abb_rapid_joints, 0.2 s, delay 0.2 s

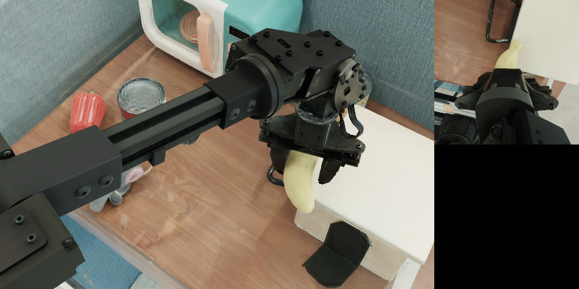R joints -12 2 11 2 73 -35, 298 -57 151, 2 -1 -100, 34 -94 1, 34. Camera 23 -168 597, 44 36 -82, 63 -77 0
MoveAbsJ [-11.9,1.6,11.1,2.4,73.1,-35.0], vmax, fine, tool0;
g_MoveTo 34.4;

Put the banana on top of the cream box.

MoveAbsJ [-14.2,18.8,-4.7,2.4,73.9,-36.4], vmax, fine, tool0;
g_MoveTo 0.0;
